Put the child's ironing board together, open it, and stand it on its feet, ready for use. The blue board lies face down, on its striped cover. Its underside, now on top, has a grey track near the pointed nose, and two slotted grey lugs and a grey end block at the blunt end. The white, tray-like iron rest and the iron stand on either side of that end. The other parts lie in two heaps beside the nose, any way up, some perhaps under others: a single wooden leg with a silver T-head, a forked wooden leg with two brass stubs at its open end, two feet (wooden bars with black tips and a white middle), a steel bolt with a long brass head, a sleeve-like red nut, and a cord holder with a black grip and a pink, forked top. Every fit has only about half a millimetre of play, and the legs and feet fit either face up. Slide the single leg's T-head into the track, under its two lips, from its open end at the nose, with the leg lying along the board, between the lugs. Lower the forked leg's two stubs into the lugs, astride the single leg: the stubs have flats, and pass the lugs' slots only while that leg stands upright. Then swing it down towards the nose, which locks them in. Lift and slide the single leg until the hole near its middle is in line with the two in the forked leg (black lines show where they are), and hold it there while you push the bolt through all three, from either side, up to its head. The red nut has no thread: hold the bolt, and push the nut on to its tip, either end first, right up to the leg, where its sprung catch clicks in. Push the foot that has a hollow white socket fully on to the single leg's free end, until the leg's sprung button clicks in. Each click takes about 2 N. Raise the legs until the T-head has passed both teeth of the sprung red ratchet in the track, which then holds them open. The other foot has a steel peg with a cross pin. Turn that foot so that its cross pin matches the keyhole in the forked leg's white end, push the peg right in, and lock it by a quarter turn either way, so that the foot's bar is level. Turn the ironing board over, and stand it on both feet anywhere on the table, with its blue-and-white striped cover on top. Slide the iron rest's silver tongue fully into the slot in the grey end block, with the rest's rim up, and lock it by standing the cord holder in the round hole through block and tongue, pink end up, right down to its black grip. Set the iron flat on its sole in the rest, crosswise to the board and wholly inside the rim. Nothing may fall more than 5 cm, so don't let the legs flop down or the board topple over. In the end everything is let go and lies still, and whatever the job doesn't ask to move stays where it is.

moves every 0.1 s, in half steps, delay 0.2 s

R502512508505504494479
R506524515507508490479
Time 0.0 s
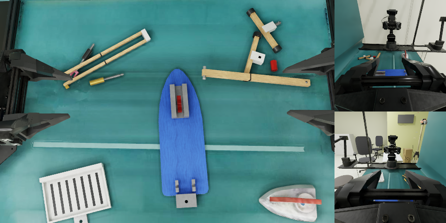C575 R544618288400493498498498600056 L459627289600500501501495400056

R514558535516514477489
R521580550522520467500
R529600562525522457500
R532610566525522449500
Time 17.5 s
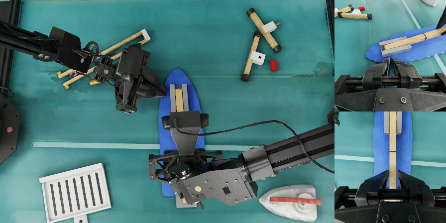C575 R508693275497591541600500508015 L497696314584552482479499402000

R498502499
R495498497
R495498497
R496498499
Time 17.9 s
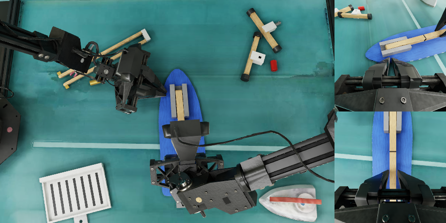C575 R509695274497589545600499509015 L497696314584552482479499402000

R496498499
hold
hold
hold
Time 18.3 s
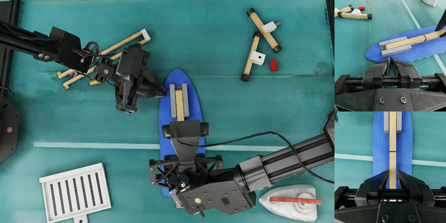C575 R508695274497589545600499508015 L497696314584552482479499402000

hold
R500500500500500500521 L499498502
R500500500500500500521 L499492502
R498496499500500500517 L488480503
R499494498 L481466506
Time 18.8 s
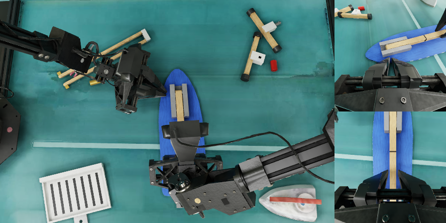C575 R508695274497589545600499508026 L497696314583552482479499402000

R499476498 L466450506506500500500
R500458494 L464434504510502499500
R504440491501492504500 L463442502527506500540
R508428485500484506500 L468456505545510504540
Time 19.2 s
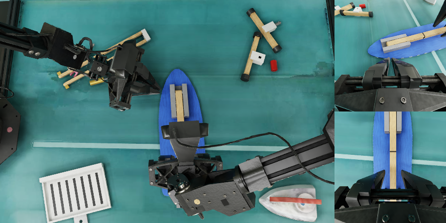C575 R508694274498589546600499507035 L492693315582555483480500402000

R520438482505464511500 L473470506561516509540
R537460485510446512500 L479478506568520513520
R546478480513430515500 L483480505572524519507
R552486479513424515500 L481484506571524523500
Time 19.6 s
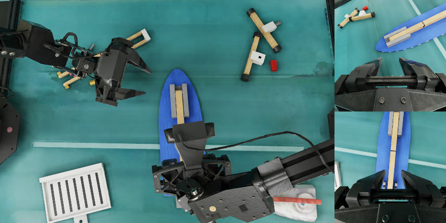C575 R510684271488587547598503521035 L486688319577563495472527408046

R555490480515420516500 L479484506567526528500
R555494480515418516500 L479484506561526532500
R555496480517418516500 L479482508561532536500
R556500479517420514500 L484480511559534537500
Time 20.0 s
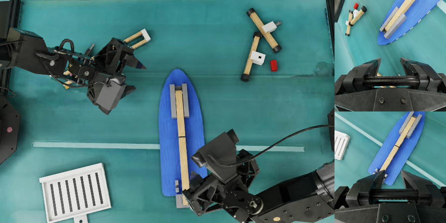C575 R518681267457581541578509562035 L481688321565575513450555433049

R556498477517418514500 L489476512552536543500
R558500479517418514500 L489476512544534545500
R556504479517424514500 L488476510537532550500
R557510481516428512500 L486478510534534553500
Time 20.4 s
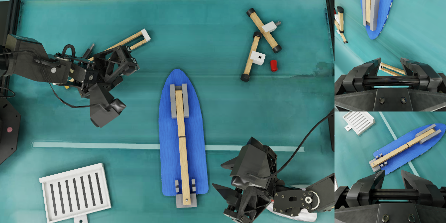C575 R526679262433571521537509592035 L475688324547584529421554470049

R548512486514446506500 L486480508525536557500
R538514493513460500500 L484486509520534561500
R523514502508480500500 L484486509510534564500
R515516510505492496500 L484486509503536566500
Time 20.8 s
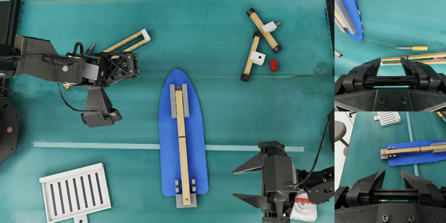C575 R533678258423563497499503600035 L470686327522590538403524499049

R510514514 L481488508492534567500
R508516514 L482486509486532567500
R509516516503504495500 L481484512475530564500
R508516514 L479484514468528561500
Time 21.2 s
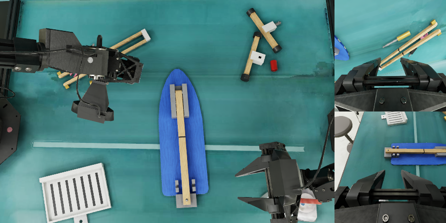C575 R534678256423563492491502600035 L465686329491593536405481523049

R506514513 L479486512458526556500
R505510509 L479486512451524554500
R503506503 L480486510445522547500
L480486510440520543500
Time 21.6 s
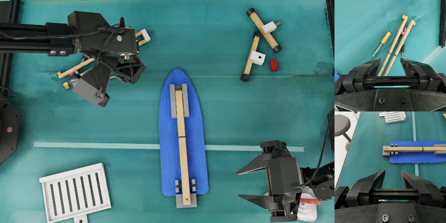C575 R535679258423564494493501600035 L460685331460589521425455548049

L482484509437518535500
L486482508436516529500
L491484505452510520500
L495484504466506512500
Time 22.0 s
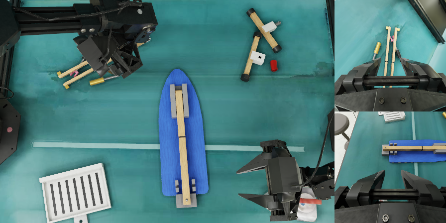C575 R535680258424564494493501600035 L455685333438578495445462574049

L504484501482504503500
L506486498494502500500
L508486498
L506488500
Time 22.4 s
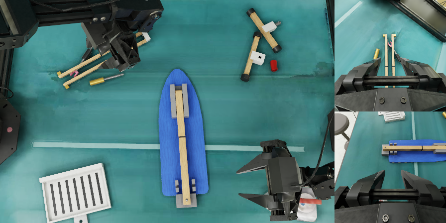C575 R535680258424565494493501600035 L454684333431570482451473583049

L506488498
L506488498
L506488500
L506490498
L504492499
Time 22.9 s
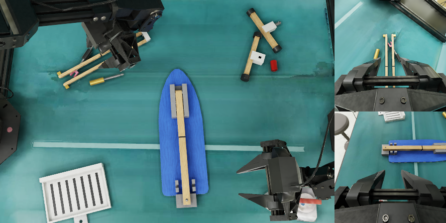C575 R535680258424565494493501600035 L454684333431570481451473583049

L504492499
L502494499
L502496499
hold
